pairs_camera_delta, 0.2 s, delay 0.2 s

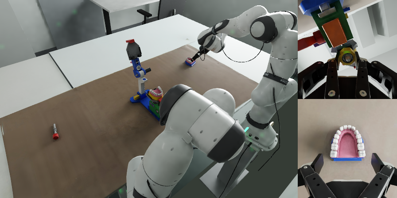R 368 -326 1485, -39 40 83, 63 -54 55, 87. L 91 38 1025, -69 -52 50, -67 19 -72, 35. Camera 868, 0 -71 -70

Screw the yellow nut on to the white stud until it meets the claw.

R: position x=+0 y=+0 z=+0 rotation rx=+0.0 ry=-0.1 rz=+0.0 grip=+1 | L: position x=-1 y=-2 z=+0 rotation rx=+0.1 ry=-1.6 rz=-1.4 grip=-35
